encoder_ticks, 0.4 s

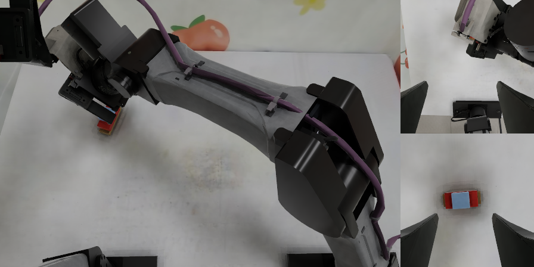R joints 51 129 110 -30 -12 -12, 334 232 105, 24 63 -74, 93 -37 -1, 69. L joints 12 85 111 -87 6 11, 276 277 326, 50 1 -86, -1 -100 -1, 87. Camera 59 48 614, 36 -1 -93, -1 -100 1
2633,3515,3295,1712,1914,1909,69,2183,3013,3314,1062,2112,2170,87

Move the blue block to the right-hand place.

2634,3538,3291,1755,1882,1884,68,2183,3013,3314,1062,2112,2170,87
